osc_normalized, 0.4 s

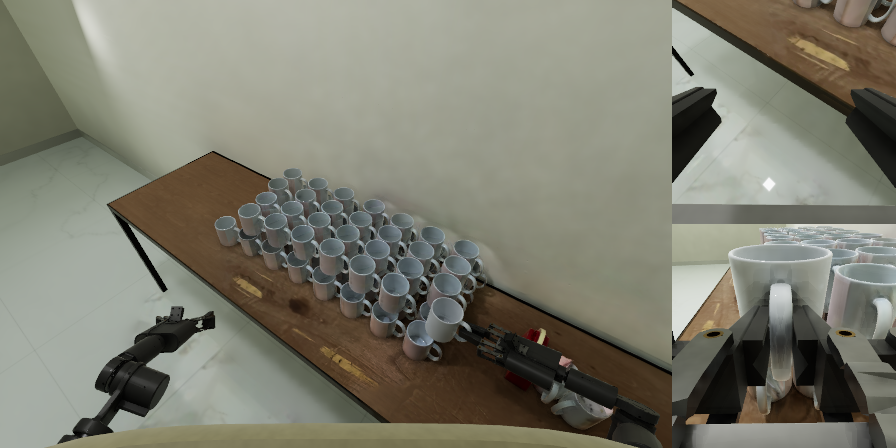R 541 -341 193, 63 74 -24, 76 -65 -2, 13. L 606 401 166, 75 0 -66, 1 -100 1, 77. Base. Camera 117 1 972, 73 0 -68, 0 -100 0

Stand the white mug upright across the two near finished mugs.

[0.026, 0.028, -0.019, 0.010, -0.018, -0.005, 1.00, 0.000, 0.000, 0.000, 0.000, 0.000, 0.000, -0.99, 0.000, 0.000, 0.000]
